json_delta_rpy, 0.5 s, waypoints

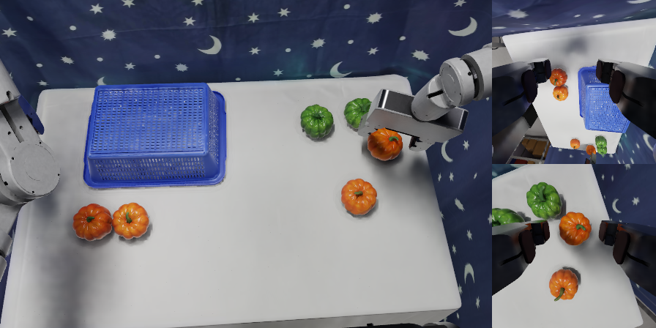R 522 -349 81, 29 -14 -95, -41 -91 0, 101. L 480 439 196, -13 -5 -99, 98 -14 -12, 101. Camera 66 21 1018, 40 -3 -92, -7 -100 0

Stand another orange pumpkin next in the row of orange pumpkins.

{"right": {"position": {"x": 5.3, "y": -4.3, "z": -45.2}, "rotation": {"roll": 0.0, "pitch": 0.2, "yaw": 0.1}}, "left": {"position": {"x": -0.3, "y": -0.8, "z": -2.2}, "rotation": {"roll": -0.2, "pitch": 0.1, "yaw": 0.3}}}
